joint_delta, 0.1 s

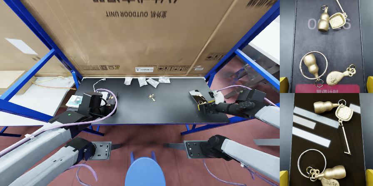R joints -35 70 29 -25 -27 -45, 244 -387 51, 56 17 -81, 28 -96 -1, 75. L joints -19 55 20 -21 -8 -12, 233 254 51, 58 -5 -81, -8 -100 0, 77. Camera 34 52 528, 54 -1 -84, -1 -100 1

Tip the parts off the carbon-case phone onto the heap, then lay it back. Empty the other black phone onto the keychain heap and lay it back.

R500500500500500500484 L419518500523497499483
